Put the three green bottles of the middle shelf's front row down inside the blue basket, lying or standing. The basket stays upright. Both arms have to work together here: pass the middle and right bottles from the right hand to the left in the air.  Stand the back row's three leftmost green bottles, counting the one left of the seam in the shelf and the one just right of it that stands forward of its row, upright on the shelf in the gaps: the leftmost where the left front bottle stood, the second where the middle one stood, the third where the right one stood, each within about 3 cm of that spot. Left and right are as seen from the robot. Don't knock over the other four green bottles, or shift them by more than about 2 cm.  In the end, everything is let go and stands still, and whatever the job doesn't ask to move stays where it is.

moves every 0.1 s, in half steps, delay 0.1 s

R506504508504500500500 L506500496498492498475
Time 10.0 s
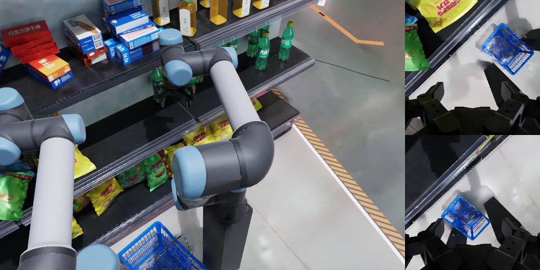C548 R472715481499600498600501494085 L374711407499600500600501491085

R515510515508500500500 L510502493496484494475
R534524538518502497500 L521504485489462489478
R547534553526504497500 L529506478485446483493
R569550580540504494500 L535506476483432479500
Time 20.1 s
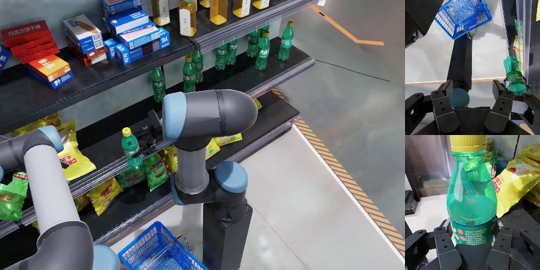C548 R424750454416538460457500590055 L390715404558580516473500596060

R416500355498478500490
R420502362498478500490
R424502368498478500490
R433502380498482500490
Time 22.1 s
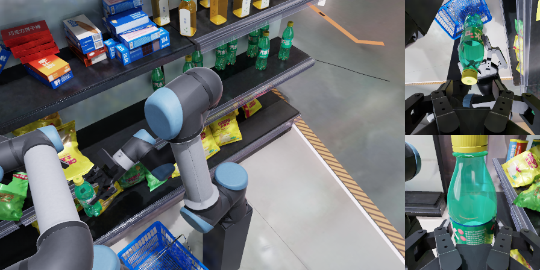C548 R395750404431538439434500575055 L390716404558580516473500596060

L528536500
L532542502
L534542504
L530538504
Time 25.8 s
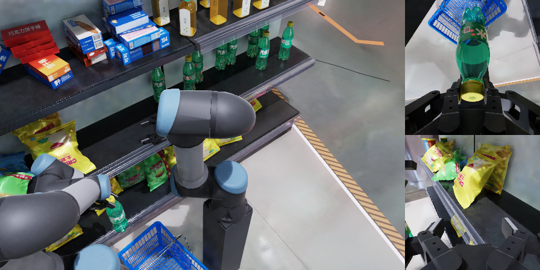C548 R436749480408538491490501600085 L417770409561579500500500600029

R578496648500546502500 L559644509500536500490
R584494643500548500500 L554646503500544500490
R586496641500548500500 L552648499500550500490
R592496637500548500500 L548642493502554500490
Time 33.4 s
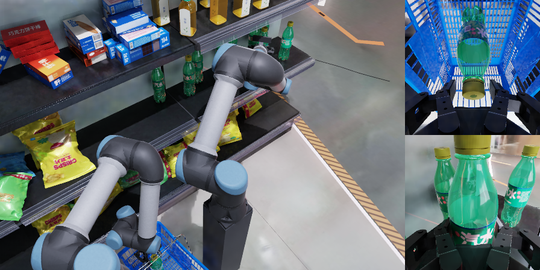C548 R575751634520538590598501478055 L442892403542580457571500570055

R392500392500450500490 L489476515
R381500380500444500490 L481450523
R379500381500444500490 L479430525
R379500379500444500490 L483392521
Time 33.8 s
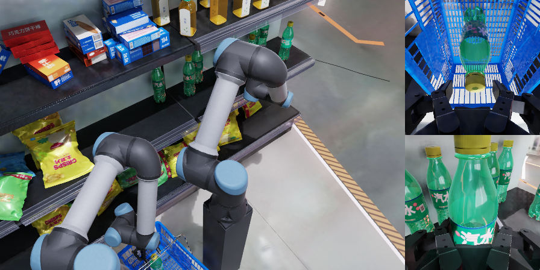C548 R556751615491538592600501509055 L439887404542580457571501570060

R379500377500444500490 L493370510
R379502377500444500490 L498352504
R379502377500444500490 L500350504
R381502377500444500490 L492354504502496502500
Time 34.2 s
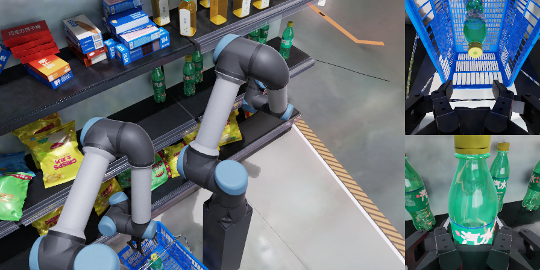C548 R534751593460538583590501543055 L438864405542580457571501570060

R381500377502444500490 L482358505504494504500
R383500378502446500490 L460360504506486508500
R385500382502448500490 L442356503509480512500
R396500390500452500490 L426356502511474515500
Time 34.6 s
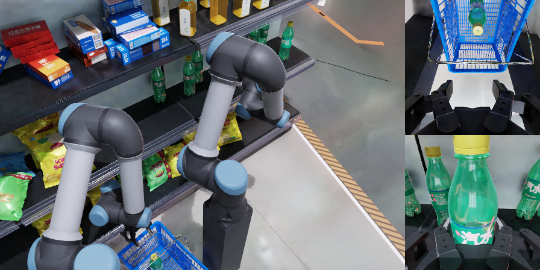C548 R513751571434538565570501571055 L434838405542582460567501574060

R402498397500454500490 L422356502511474517500
R404498397500456500490 L422356502511474517500
R400500393500454500490 L426354502511476515500
R393502382500452500490 L432352502509478514500
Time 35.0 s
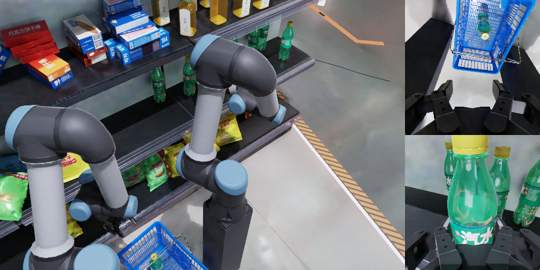C548 R495751552418538543547501588055 L420812405539588472554503584060

R389502374500452500490 L438348503509480514500
R388500368502452502490 L446344505507482512500
R390502366502454502490 L452342507509486510500
R392502364500456500490 L458340508506488508500
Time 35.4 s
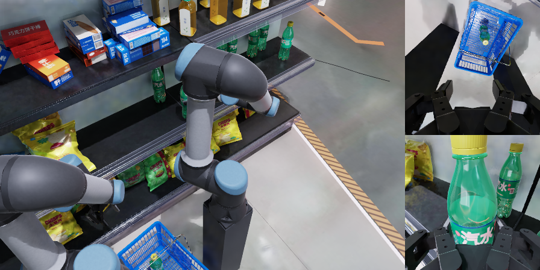C548 R476751530409538517519501598055 L409785405534592480544503590060

R394502362500458500490 L462340508506490508500
R396502362500460500490 L462340508506490508500
R400502359500462500490 L462340508506490508500
R402502357500466500490 L462340506506488508500
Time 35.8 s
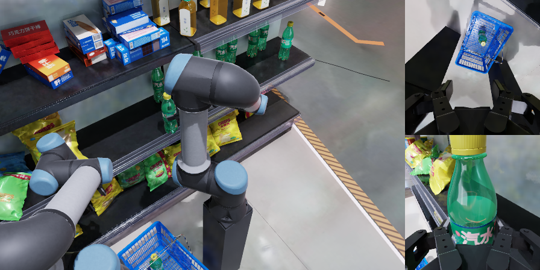C548 R457751506408538494493500600055 L403757405531594485538503592060

R404502357498466500490 L462340506504488506500
R406504355498468502490 L466356506504490506500
R406504355498470500490 L468370506504492506500
R410502353500474500490 L476398503504494506500
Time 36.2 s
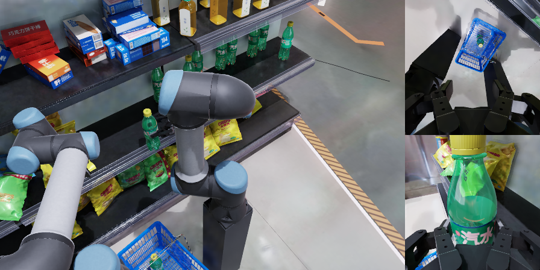C548 R440751480411538474473501596055 L397730406529595488532502595060

R412502353500474500490 L478414501504494504500
R414502353500476500490 L486444501
R414502353498476500490 L488460501
R414500353498476500490 L494480500
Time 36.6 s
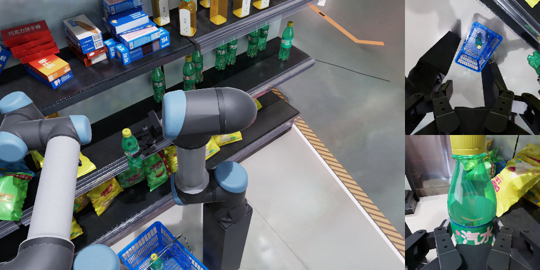C548 R424751454416538461458500591055 L394716407528596491529501596060

R416500353498476500490 L496488500
R420502358498478500490 L498496500
R426504366496480500490 L498496502
R433504378496480500490
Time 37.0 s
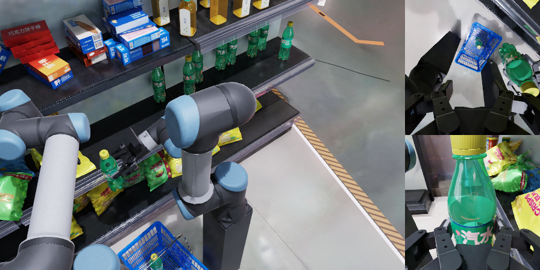C548 R409751429423538449445499584055 L393715407527596491529501596060

R437504383496482500490
R449502405498484498490
R457504420498488498490
R471502450500492498490
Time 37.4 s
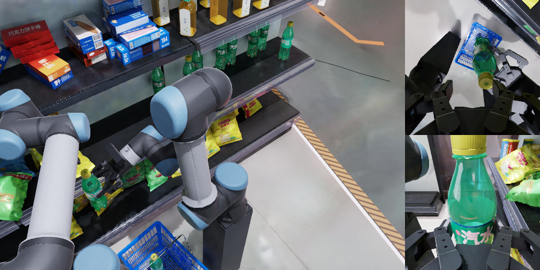C548 R398751410429537441436500577055 L393715407527596491529501596060

R480504463500494500490
R491502484
R496504492
hold
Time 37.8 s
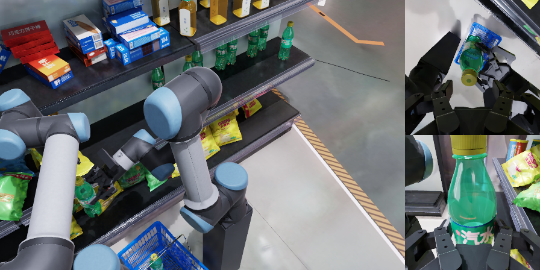C548 R395751404431538439434500575055 L393715407527596491529501596060

hold
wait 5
L502512496
L504526492
L507544490
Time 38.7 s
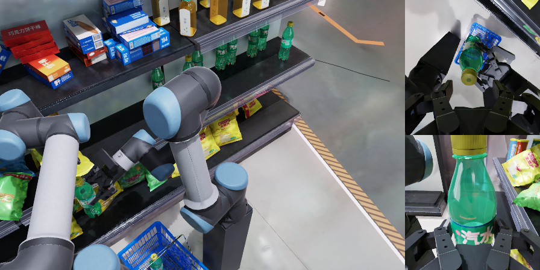C548 R395751404431538439434500575055 L393715407527596491529500596060

L511552489
L513552489
L513548489
L510538493
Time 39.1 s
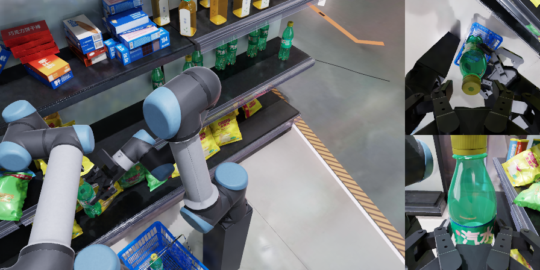C548 R395751404431538439434500575055 L395724405527596492529500596060

L510530495
L508518498500500500460
L506512496500500500460
L504508498500500500460
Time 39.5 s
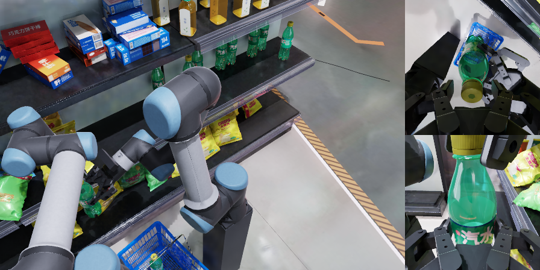C548 R395751404431538439434500575055 L396728404527596492529500596049

L502506498498500500460
L502506498498500500472
L502506496498500500472
L502506496498500500472
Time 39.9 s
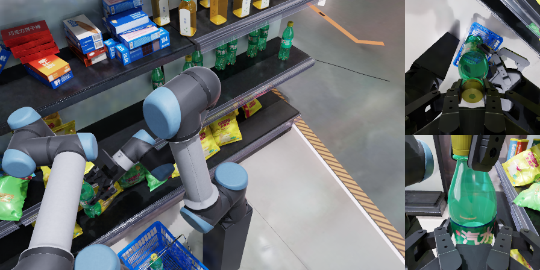C548 R395751404431538438434501575055 L396728405527596493528500596028

L502506496
L502506498
L502506498
R502498502500500500530 L502506496
R502498502500500500530 L502506496
R504498504500500500530 L502506496
R504500504500500500523 L502506496
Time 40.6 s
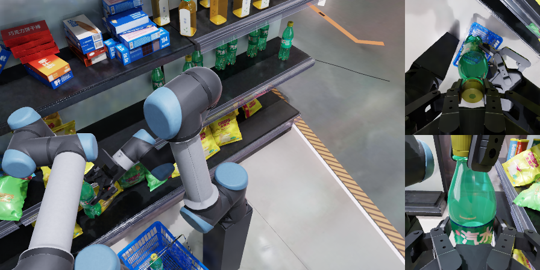C548 R395751404431538438434501575068 L396728405527596493528499596028

R515500511500500500511 L502506496
R523502519 L502504498
R542500536
R555500549500502500500
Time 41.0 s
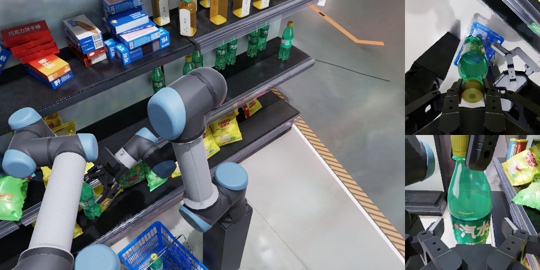C548 R397751407431538438434501575085 L396729404527596492528500596028

R566500562500506500500
R568500568500508500500
R573500584500512500500 L500512500
R578500600500516500500 L502524502
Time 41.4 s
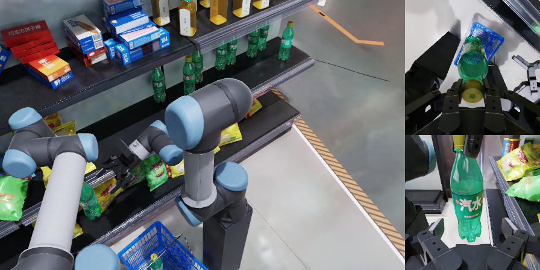C548 R408751418429537441436501577085 L396729404527596492528500596028

R581500622502526500500 L506558506500504500490
R584500634502530500500 L510582507500506500490
R586498641502534500500 L515618509500510500490
R586498639500534500500 L517634511500510500490
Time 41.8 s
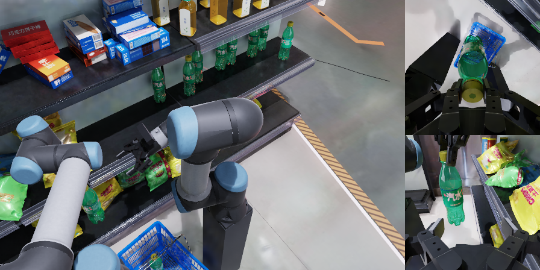C548 R423751440420537453449501586085 L398740405526596491531501595028

R584498639500534500500 L519650513500512500490
R584498639500532500500 L517650513502512500490
R586498641500532500500 L517652513502512500490
R586498639500534500500 L517652513502512500490
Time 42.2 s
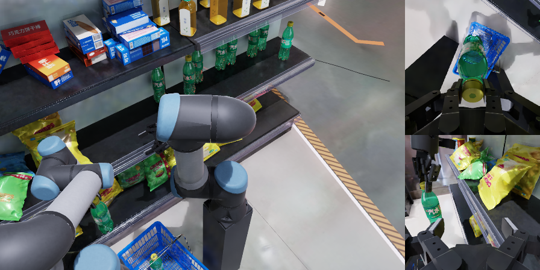C548 R438750466412537471469501595085 L401767407526596489537501593028

R588498637500534500500 L523652511500514500490
R590498637500536498500 L527650509500516500490
R592498637500536498500 L536648506500520500490
R594498635500538500500 L542648504500522500490
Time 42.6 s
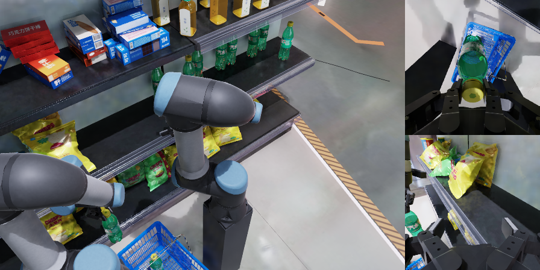C548 R454749491408538491490501600085 L405794409525596487545500589028

R598498633500538500500 L550640497500526500490
R600498633500540500500 L556634495500528500490
R603498630498540500500 L556616493502528500490
R603498628498540500500 L554602493502528500490
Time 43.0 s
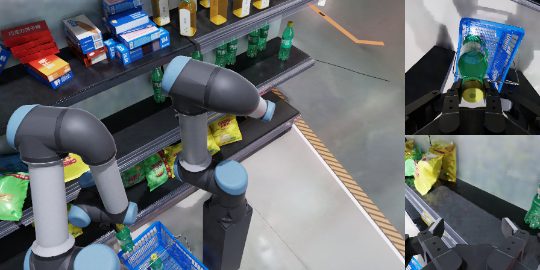C548 R471749515408538514515500599085 L414819408522596483559501581028

R609498624498542500500 L544576494502522500490
R609498624500544500500 L536562496500518500490
R613498620500544502500 L524540499500512500490
R613500618500544500500 L516528501500508500490
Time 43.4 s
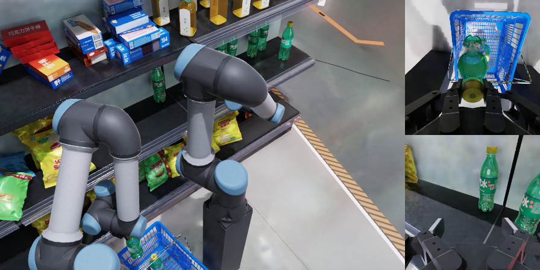C548 R491748538415538537540500591085 L422833407520596481569501572028

R612500610498544500500 L508512504
R610500606498544500500 L504506504
R614500604498544502500 L502502504
R618502606500546502500 L500500504
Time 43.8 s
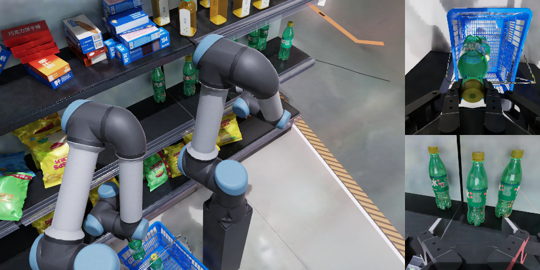C548 R511747559429538559564500577085 L423836406519596480571501571028

R624502607498550500500 L500500504
R626502607498550500500 L500500504
R628500607498550500500 L502500504
R628502607500550502500 L500500504
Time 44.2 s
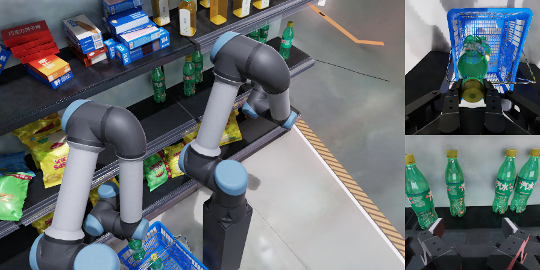C548 R533747578449538578584500555085 L423836406519596480571501571028

R628502609500550500500 L500500504
R628502609498550500500 L500500504
R628502607498550500500 L500500504
R626502607498550502500 L500500504
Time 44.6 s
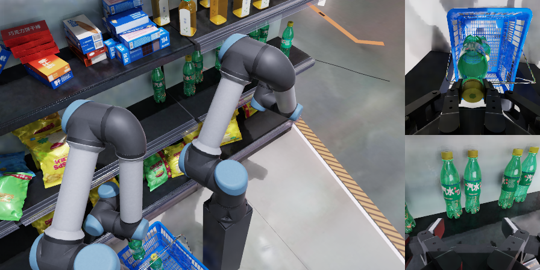C548 R556746598476537590597500526085 L423836406519596480571501571028

R626504607500550502500
R626502607500548500500
R624504603500548500500
R622504601498548500500
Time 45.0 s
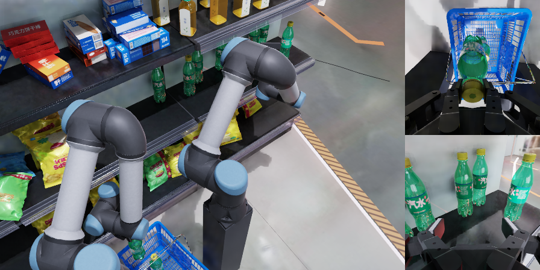C548 R579745617504537593600500496085 L423836407519596480571501571028

R607506588498544502500
R597506579498538500500
R573506560500528500500
R561506551500524500500
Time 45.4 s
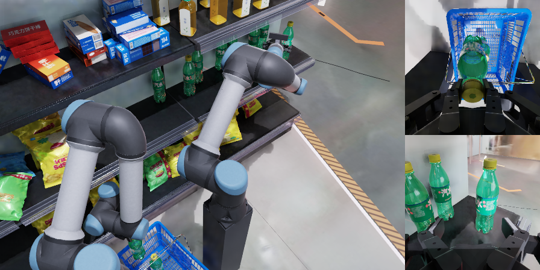C548 R598745633528537589595500470085 L423836407519596480571500571028

R540508532498516502500
R527508523498512502500
R513508509
R504508504
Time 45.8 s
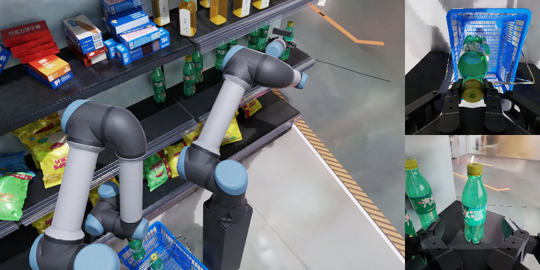C548 R605745639536537586592501461085 L423836407519596480571500571028

R502510500
R502508500
R502508500
R500508498
R500508498
R502508498
R502506498
R502506498
R500506500
R500506500
R502506498
R502506498
R502506498
R500504500
R500504500
R500504500
R500504498
R500504498
hold
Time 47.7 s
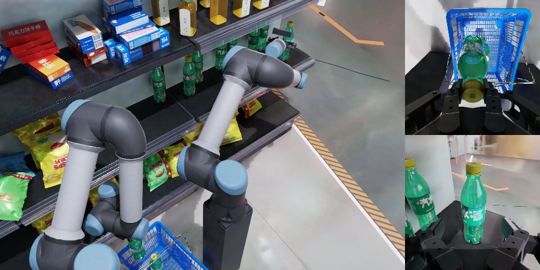C548 R605746640537537585592501460085 L423836407519596480571500571028

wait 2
R507508512 L500514502
R511516521 L500526504
R523532547 L498564504
R530544564 L498590502
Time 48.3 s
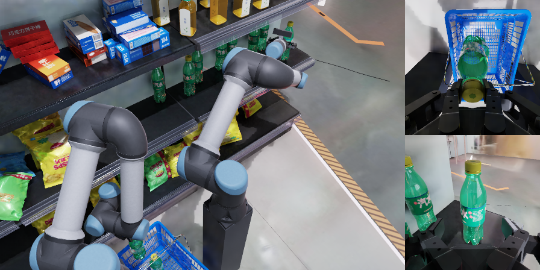C548 R607748642537538585592501460085 L423839408519596481571500571028

R534546574 L498630498
R530540570 L498646496
R528532565 L498650494
R526530563 L498638492
